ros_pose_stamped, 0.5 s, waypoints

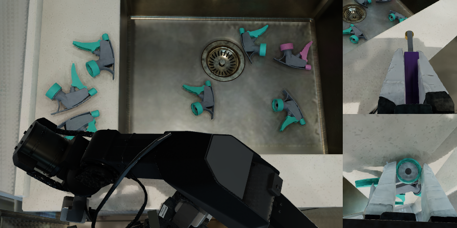R 337 84 228, 43 17 -89, 18 95 27, 30. L 186 -144 276, 52 -73 -44, -77 -63 15, 16. Camera 149 -25 1063, 24 -10 -97, -19 -98 5
right_pose: {position: {x: 0.3366, y: 0.0837, z: 0.2276}, orientation: {x: 0.116, y: 0.964, z: 0.112, w: 0.212}}
right_gripper: {position: 0.0302}
left_pose: {position: {x: 0.1860, y: -0.1439, z: 0.2761}, orientation: {x: 0.783, y: -0.329, z: 0.447, w: 0.281}}
left_gripper: {position: 0.0160}

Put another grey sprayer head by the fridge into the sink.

right_pose: {position: {x: 0.3414, y: 0.0782, z: 0.2466}, orientation: {x: 0.122, y: 0.963, z: 0.109, w: 0.214}}
right_gripper: {position: 0.0153}
left_gripper: {position: 0.0000}
